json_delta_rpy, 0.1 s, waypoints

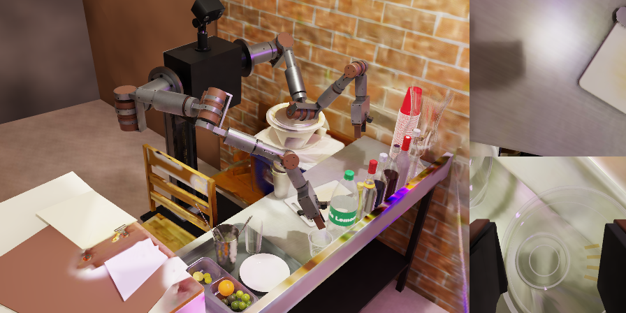R 826 -108 129, 55 13 -82, 59 -77 27, 34. L 655 379 235, 22 -9 -97, 29 -94 15, 72. Base. Camera 1511 -1209 1283, -59 57 -56, 70 72 0

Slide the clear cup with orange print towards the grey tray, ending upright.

{"right": {"position": {"x": 5.2, "y": 8.0, "z": 1.5}, "rotation": {"roll": 2.1, "pitch": -1.2, "yaw": -5.7}}, "left": {"position": {"x": 0.5, "y": -0.3, "z": 0.5}, "rotation": {"roll": 0.0, "pitch": -0.1, "yaw": 0.0}}}
